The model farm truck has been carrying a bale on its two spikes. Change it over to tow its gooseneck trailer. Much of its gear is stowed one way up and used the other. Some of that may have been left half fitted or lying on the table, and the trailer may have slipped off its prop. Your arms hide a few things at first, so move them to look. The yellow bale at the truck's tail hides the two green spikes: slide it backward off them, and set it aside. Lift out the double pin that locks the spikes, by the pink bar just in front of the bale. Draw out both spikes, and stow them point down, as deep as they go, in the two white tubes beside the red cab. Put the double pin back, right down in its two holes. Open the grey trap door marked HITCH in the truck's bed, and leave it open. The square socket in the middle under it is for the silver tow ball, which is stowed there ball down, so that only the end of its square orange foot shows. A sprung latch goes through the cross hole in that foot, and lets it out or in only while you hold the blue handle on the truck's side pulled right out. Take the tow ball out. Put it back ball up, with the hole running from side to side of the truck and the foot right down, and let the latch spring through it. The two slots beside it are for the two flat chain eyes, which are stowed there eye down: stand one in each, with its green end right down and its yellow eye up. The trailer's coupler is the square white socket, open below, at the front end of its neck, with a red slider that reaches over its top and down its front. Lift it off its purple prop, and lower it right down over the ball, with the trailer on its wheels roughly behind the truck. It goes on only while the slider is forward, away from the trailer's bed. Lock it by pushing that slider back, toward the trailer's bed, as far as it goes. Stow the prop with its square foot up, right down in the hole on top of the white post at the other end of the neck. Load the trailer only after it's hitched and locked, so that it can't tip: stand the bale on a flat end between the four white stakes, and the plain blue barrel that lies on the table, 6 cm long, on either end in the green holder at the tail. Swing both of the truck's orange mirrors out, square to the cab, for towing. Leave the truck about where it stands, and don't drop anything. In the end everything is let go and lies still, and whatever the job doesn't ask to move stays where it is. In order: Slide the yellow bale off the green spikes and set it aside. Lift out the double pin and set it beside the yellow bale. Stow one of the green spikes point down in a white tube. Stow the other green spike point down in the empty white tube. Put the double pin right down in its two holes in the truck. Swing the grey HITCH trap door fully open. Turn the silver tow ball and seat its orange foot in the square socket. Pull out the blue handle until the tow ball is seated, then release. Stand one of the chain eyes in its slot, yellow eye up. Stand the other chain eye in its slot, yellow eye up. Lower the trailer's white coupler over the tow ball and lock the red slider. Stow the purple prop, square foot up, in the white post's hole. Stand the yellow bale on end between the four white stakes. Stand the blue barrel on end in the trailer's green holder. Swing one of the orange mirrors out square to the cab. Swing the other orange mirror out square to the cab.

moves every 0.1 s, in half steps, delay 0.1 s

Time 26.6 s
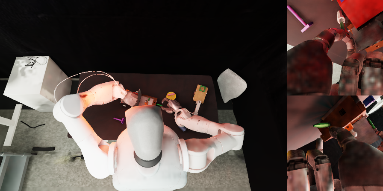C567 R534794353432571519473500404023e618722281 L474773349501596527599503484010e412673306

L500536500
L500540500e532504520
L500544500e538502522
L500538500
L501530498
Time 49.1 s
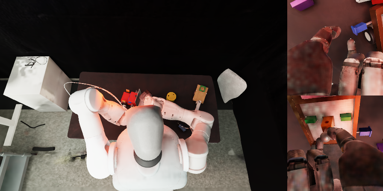C567 R500785357520597515536507407017e587740304 L479790329484586549598511514024e432667312

R500502500498500499493
R500484500498498499490
R501466498500496500490
R501474498500472503490
R502488501500452503490
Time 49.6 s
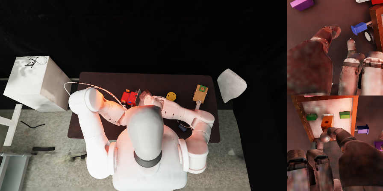C567 R500782356520597515537506407017e587739305 L479790329484586549598511514024e432667312

R508492503499440502490 L522502507501502498500
R508492503499430502490e536400528 L543502513501506496500
R508490506500428503490e523404528 L536510518500502500500
R507488508500428503490 L524520524500496503500e506530515
R505490504499428504490 L512512514e493524509
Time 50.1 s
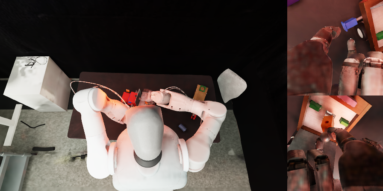C567 R501779356504598521587507450017e596716312 L486791332485585550599510513024e435670314

R506492502499428504490e482450526 L503502502
R504492501500428503490e467448533
R502490504500428503490
R500492503498438503490
R501486508502448501490
